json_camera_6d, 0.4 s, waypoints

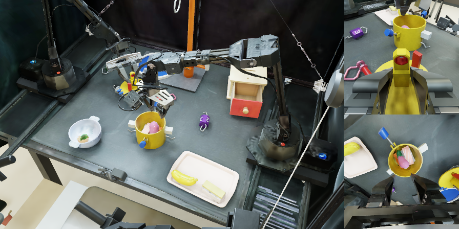R -54 -7 1123, -1 71 70, -67 -53 53, 45. L -158 -134 1273, 42 86 -27, -89 33 -31, 24. Camera 948, 0 -68 -74
{"right": {"position": [-0.054, -0.007, 1.123], "rotation": [-0.745, 0.463, -0.479, -0.667, -0.526, 0.528], "gripper": 0.045}, "left": {"position": [-0.158, -0.134, 1.273], "rotation": [0.181, -0.375, -0.909, -0.889, 0.334, -0.315], "gripper": 0.024}}

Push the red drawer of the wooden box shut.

{"right": {"position": [0.050, -0.012, 1.144], "rotation": [-0.992, -0.096, -0.077, 0.029, -0.795, 0.606], "gripper": 0.044}, "left": {"position": [-0.158, -0.134, 1.273], "rotation": [0.178, -0.373, -0.910, -0.890, 0.333, -0.311], "gripper": 0.000}}
